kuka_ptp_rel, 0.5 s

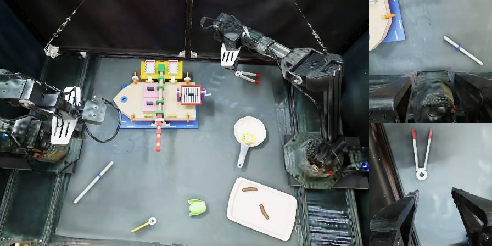R joints -45 34 -20 -13 95 150, 341 -187 99, -6 -40 -91, -98 21 -3, 46. L joints -1 -37 33 1 84 -1, 9 276 236, 0 -17 -99, -100 0 0, 45. Camera -208 -18 899, 35 2 -94, 6 -100 0

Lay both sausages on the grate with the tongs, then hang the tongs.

R: PTP_REL {A1 -2.70, A2 1.27, A3 2.11, A4 -1.68, A5 -0.45, A6 -0.50}
R: GRIP(54.6)
L: GRIP(45.1)
